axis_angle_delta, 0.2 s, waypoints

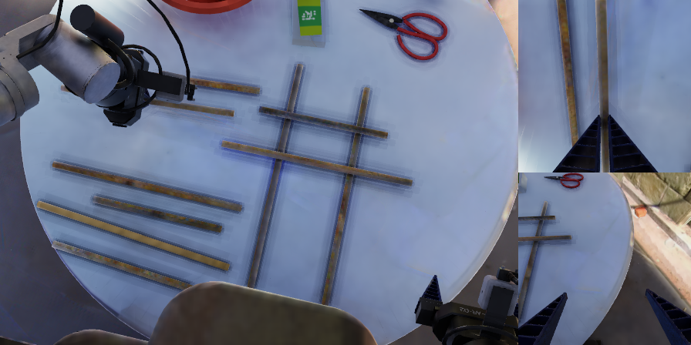R 244 -315 131, 71 0 -71, 1 -100 0, 103. L 451 254 42, 15 -21 -97, -99 -6 -14, 11. Camera 136 -15 1143, 21 5 -98, 21 -98 0

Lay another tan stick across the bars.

right position: 0.0 0.0 0.0; gripper: 10.3
left position: 0.1 -0.2 0.9; rotation: -0.28 -0.63 -0.72 0.6; gripper: 0.0
